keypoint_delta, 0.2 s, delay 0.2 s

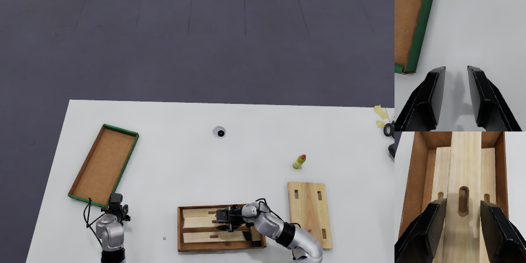R 53 1045 179, -64 77 -2, -3 0 100, 34. L -286 1069 237, 3 84 54, 100 0 -6, 24. Camera 1137, -2 89 45, 100 2 0

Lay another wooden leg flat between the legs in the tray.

R491536501496498532498498464 L500500500496500500505500500
